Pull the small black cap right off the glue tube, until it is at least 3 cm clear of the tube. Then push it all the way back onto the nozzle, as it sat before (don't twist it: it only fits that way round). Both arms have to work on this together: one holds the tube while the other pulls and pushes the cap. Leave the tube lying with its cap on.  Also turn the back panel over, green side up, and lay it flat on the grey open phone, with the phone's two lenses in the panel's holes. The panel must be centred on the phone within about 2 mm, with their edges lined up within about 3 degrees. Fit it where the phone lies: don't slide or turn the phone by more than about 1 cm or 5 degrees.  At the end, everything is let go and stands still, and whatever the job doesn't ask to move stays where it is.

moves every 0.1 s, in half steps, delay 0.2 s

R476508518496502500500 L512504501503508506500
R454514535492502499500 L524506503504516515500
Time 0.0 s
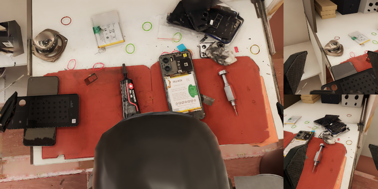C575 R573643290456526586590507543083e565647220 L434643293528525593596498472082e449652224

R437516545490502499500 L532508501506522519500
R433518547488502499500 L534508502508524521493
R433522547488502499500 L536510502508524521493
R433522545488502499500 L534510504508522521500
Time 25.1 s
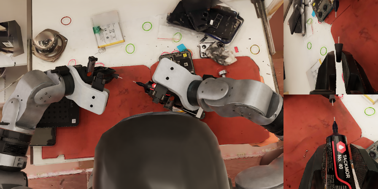C575 R507666299435570530542500591031e574637267 L487669307571560537475571434008e441646248

L483494508
L487494507
L492494503
L496492504
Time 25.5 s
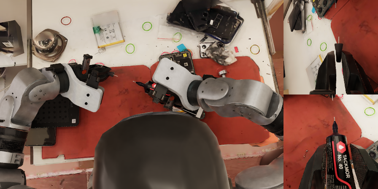C575 R507666299435570530542500591031e574637267 L485669308571560536475570434008e440645248

L496492504
L496494504
L496494504
L498492504
L498492504
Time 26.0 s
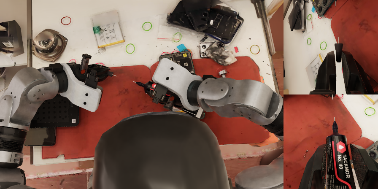C575 R507666299435570530542500591031e574637267 L484669308571560536475570434008e440645249

L498492504
L498492502
L498492502
L498492502
L496494502
L496494502
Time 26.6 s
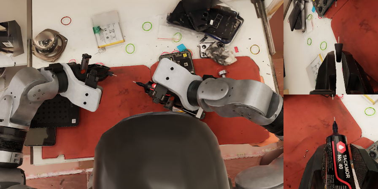C575 R507666299435570530542500591031e574637267 L484669308571560537475571434008e440645249

L498494502
L498496502
L498496502
L515496494
L529496489
L538496486
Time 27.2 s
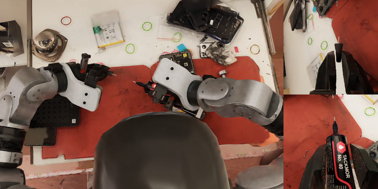C575 R507666299435570530542500591031e574637267 L485669308571559537475571434008e441645248

L525498493
L521498492
L519500492
L519502490
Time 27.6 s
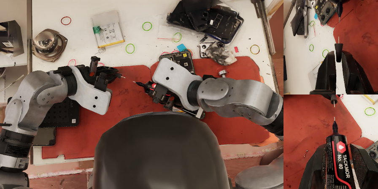C575 R507666299435570530542500591031e574637267 L490668307572559538476571434008e442647247

L517502492
L517502492
L517502492
L517502492
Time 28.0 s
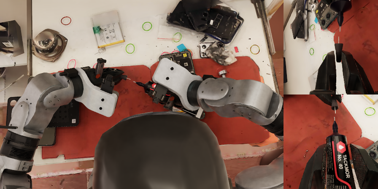C575 R507666299435570530542500591031e574637267 L493667306572559538476572434008e443648247

L511502493
L507502495
L502504496
L500504498
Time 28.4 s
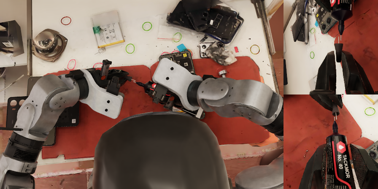C575 R507666299435570530542500591031e574637267 L495667305572559538476572434008e444649246

L500504498
L500504498
L500502498
L502502496
L502502496
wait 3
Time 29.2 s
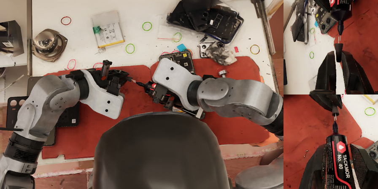C575 R507666299435570530542500591031e574637267 L495667305572559538476571434008e444649246

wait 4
L506500497
L511500493
L515500492
L515500492
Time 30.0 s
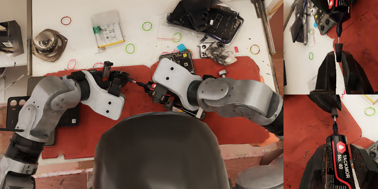C575 R507666299435570530542500591031e574637267 L496668304572559537476571434008e444649246

L515498494
L513500495
L515500494
L515500492
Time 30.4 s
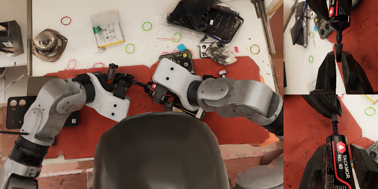C575 R507666298435570529542501591031e574637267 L498668303571559538476571434008e445650245

L513500491
L511498493
L506500497
L504500496
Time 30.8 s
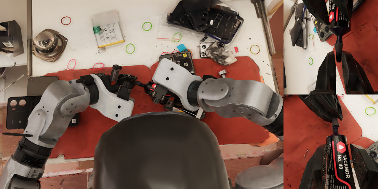C575 R507666299435570530542500591031e574637267 L499668302571559538476571434008e446651245

L504498496
L504498496
L504498496
L504498496
L504498498
L504498498
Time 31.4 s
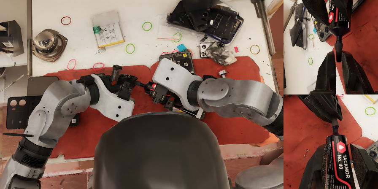C575 R507666298435570530542500591031e574637267 L499668302571560538476571434008e446651245

L504500498
L504498498
L504498498
L504498498500502498528
L504498498500502498528
L502500498500500498520
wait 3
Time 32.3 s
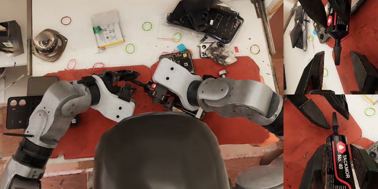C575 R507666299434569530542500591031e574637267 L500668302572559537475571434034e446651245

hold
L483486494500500500507
L466472484500500500507
L444466478494498501511
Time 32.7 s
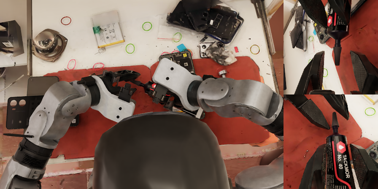C575 R507666299435570530542500591031e574637267 L500667302572559538476571434037e445650244

L436466477490494501507
R492502503498510504490 L426482482481490504510
R485504506495522508490 L419494485475486505507
R485504504493526507490 L427502490475486505500
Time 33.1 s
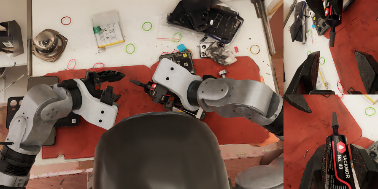C575 R507666299435569531543500590031e573639267 L489663297569563536476567429049e440646241

R489508505491528507490 L424506492473482507506
R487510505491530507490 L421508489471482507506
R488510503491526507490 L422508492473482507500
R488508503493526507490 L422508492473484507507
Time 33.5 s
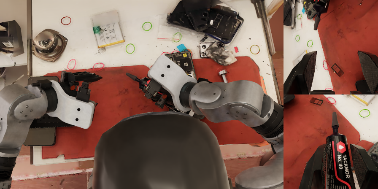C575 R504667301437567540558505581031e569644266 L477664295564571530479553418058e436642238

R488510503493528507490 L417508489473482509506e470450495
R484508500493526509490 L423508490475484507500e470444495
R484508502493528509490 L423508490473482507507
R484510500491528509490 L425508490471482505507
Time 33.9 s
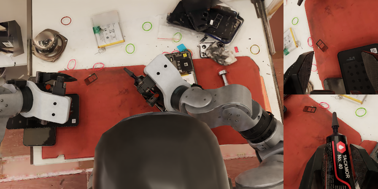C575 R501668303442565549571511570031e563649263 L463666293556579523484538409064e432636237

R482510496491524509490 L425506490473484507500
R480510496491524509490 L421506489473484507507e487460513
R480510498493526509490 L415508487473482507506e488458517
R480508498493524509490 L419508485473482507500
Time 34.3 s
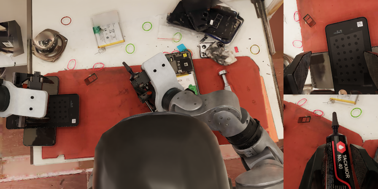C575 R499669304448564556581517556031e558653260 L452668291552584515491523403073e429630238

R484510498495524508490 L429508486475482505506
R484508496495522506490 L431506488477484508506
R484508496495518506490 L435504489479486508500
R487506495497514506490 L443506488481488508500e497478524
